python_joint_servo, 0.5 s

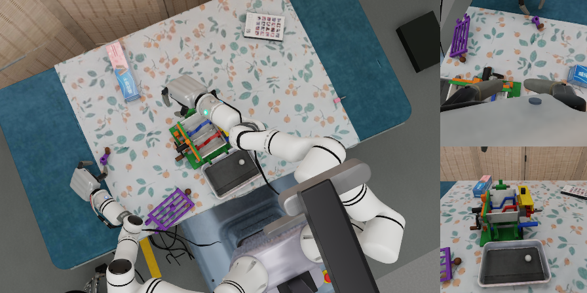R joints 122 -76 -17 -69 35 14 -18, 526 100 268, -19 58 -79, 97 24 -5, 24, tips -11 73 129, -10 122 136, -17 87 81, -34 86 77, -53 91 74. L joints -39 -89 -13 -59 20 47 4, 511 426 44, 42 -45 -79, 74 67 1, 41, tips -5 63 135, -4 127 143, 7 85 85, 25 87 81, 44 93 78. Camera 255 77 1385, 10 -5 -99, -44 -90 0
right.servo_j([2.127, -1.322, -0.298, -1.212, 0.604, 0.238, -0.308])
right.gripper.move(0.024)
right.move_thumb(-0.011, 0.073, 0.129)
right.move_index(-0.010, 0.122, 0.136)
right.move_middle(-0.017, 0.087, 0.081)
right.move_ring(-0.034, 0.086, 0.077)
right.move_little(-0.053, 0.091, 0.074)
left.servo_j([-0.682, -1.553, -0.228, -1.031, 0.348, 0.822, 0.070])
left.gripper.move(0.041)
left.move_thumb(-0.005, 0.063, 0.135)
left.move_index(-0.004, 0.127, 0.143)
left.move_middle(0.007, 0.085, 0.085)
left.move_ring(0.025, 0.087, 0.081)
left.move_little(0.044, 0.093, 0.078)

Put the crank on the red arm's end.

right.gripper.move(0.031)
right.move_middle(-0.017, 0.087, 0.082)
left.servo_j([-0.712, -1.646, -0.231, -0.906, 0.351, 0.786, 0.059])
left.gripper.move(0.038)
